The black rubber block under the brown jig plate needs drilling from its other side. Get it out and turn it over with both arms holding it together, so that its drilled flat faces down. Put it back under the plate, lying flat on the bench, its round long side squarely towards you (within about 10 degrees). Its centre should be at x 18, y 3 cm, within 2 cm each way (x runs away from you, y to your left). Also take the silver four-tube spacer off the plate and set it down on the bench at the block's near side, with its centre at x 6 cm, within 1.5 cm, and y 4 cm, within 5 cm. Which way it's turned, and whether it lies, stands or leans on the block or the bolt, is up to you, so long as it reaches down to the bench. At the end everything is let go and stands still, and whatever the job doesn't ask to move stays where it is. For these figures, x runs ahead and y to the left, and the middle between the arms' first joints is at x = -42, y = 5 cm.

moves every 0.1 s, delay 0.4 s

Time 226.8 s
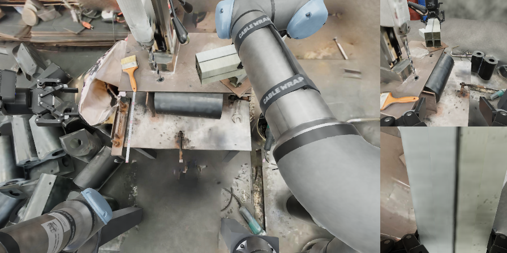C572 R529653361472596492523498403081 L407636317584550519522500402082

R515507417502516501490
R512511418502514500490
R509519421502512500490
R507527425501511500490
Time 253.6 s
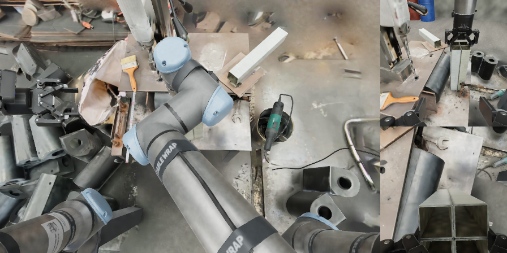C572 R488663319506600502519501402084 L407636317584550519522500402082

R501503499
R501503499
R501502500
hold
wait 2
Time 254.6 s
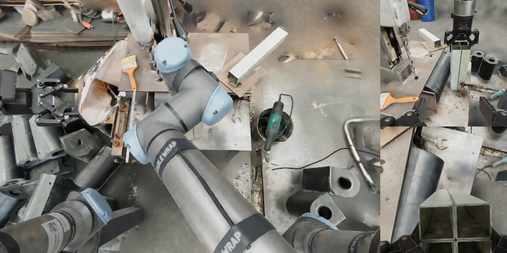C572 R488664319506600501519500402087 L407636317584550519522500402082

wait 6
R500498499
R500497498
R500494498
R501492498
R500489499
R500486500
R499483500
R499481500
R499481500
R499480500
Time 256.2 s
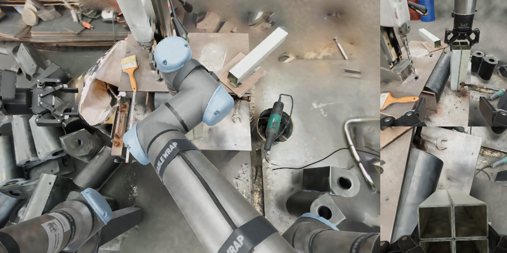C572 R488663318507600501519500402087 L407636317584550519522500402082

R499480500
R499480501
R499474501
R499468501
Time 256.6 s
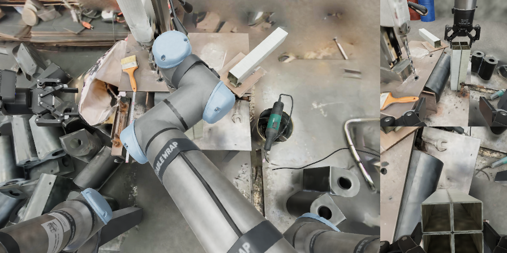C572 R488659318507600501519500402087 L407636317584550519522500402082

R511459497
R522451494
R541455489
R557461485
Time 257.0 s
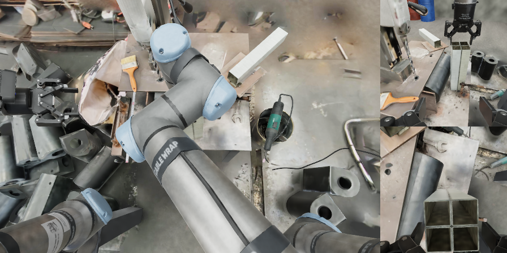C572 R488654318507600501519500402087 L407636317584550519522500402082

R568470482
R576478479
R579482478
R581484477
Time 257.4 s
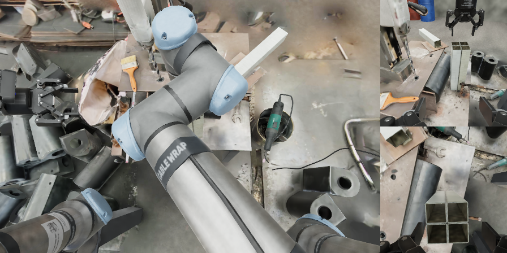C572 R493644317506600501519500402087 L407636317584550519522500402082

R574486479
R566488481
R553491485
R542493488
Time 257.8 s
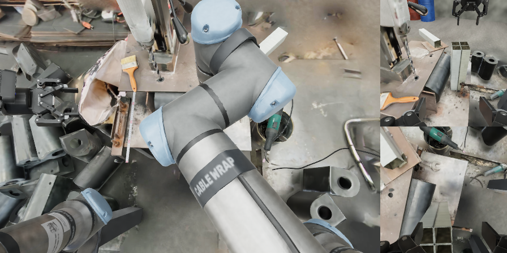C572 R510638313506600501519500402087 L407636317584550519522500402082

R528495491
R518497494
R510498497
R505499498
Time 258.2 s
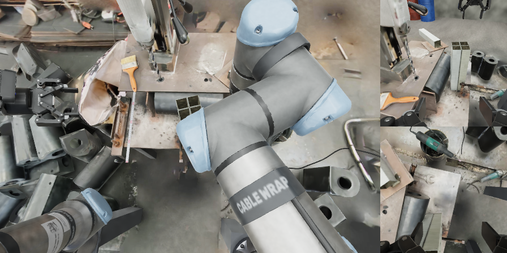C572 R527635308506600501519500402087 L407636317584550519522500402082

R502499499
hold
hold
hold
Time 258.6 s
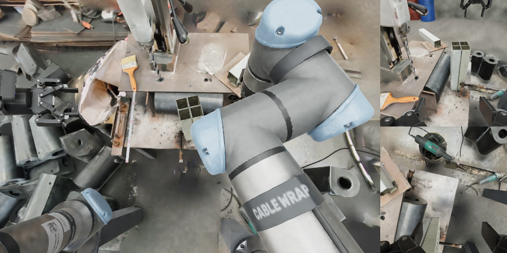C572 R532634307506600501519500402087 L407636317584550519522500402082

hold
hold
hold
hold
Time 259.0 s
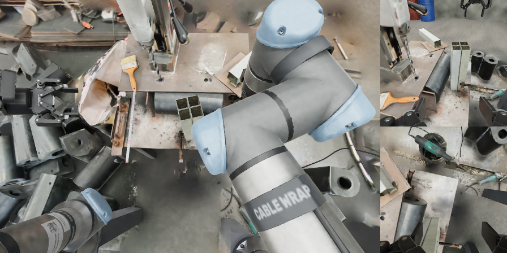C572 R532634307506600501519500402087 L407636317584550519522500402082

hold
hold
hold
hold
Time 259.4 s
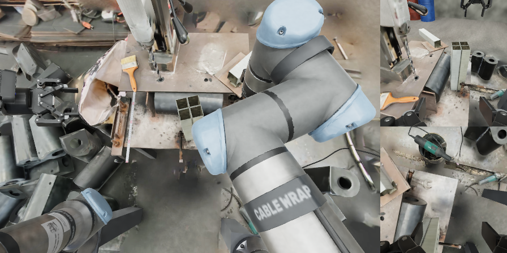C572 R532634306506600501519500402087 L407636317584550519522500402082

hold
hold
hold
hold
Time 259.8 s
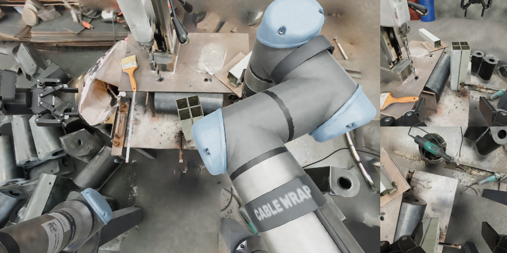C572 R532634306506600501519500402087 L407636317584550519522500402082

done
